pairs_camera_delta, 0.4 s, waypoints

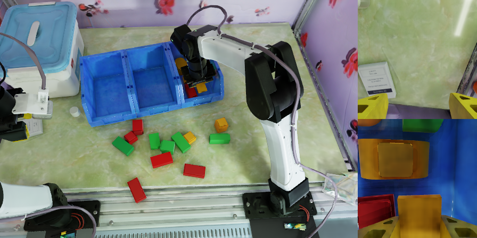R 74 -132 837, 14 26 96, 95 -31 -5, 29. L -400 17 610, 0 50 86, 21 84 -49, 51. Camera 707, 0 -50 -87

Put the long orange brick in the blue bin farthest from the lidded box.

R: position x=+6 y=+8 z=+5 rotation rx=-0.8 ry=+0.8 rz=-0.5 grip=-29 | L: position x=+0 y=+0 z=+0 grip=-1
